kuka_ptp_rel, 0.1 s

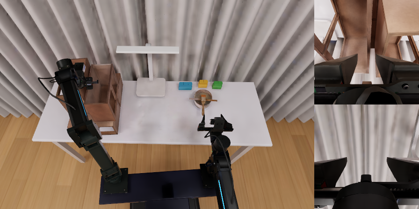R joints -2 2 -1 0 4 -1, 247 -266 249, 100 -8 -4, 8 100 0, 84. L joints 22 103 112 -69 12 20, 416 383 345, 51 -2 -86, 2 100 -1, 33. Camera -198 31 1121, 52 -1 -85, -5 -100 -2

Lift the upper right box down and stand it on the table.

L: PTP_REL {A1 -0.33, A2 0.53, A3 -1.47, A4 2.02, A5 -0.19, A6 -0.30}
L: GRIP(31.1)
